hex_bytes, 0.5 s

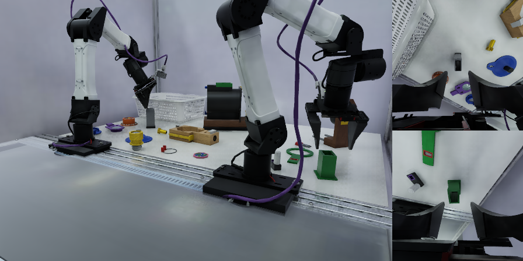R 343 193 674, 10 96 27, 98 -4 -21, 72. L -218 175 1230, 50 86 7, 15 0 -99, 57. Camera 284, 0 23 97, 100 0 0

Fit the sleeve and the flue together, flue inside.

8018038047F97EB7FC2BD7F680380B7FD7FA7FB552
